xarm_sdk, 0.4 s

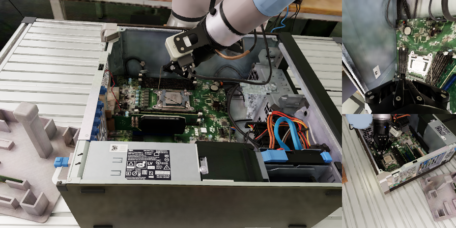R 289 -67 95, -33 -49 -80, 92 1 -38, 1. Camera 810 -105 492, -67 7 -73, 2 100 8
arm.set_servo_cartesian([289.3, -66.6, 94.6, -154.5, 26.9, 102.5])
arm.set_gripper_position(5)

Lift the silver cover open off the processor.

arm.set_servo_cartesian([288.2, -74.2, 95.3, -154.4, 26.9, 102.6])
arm.set_gripper_position(0)
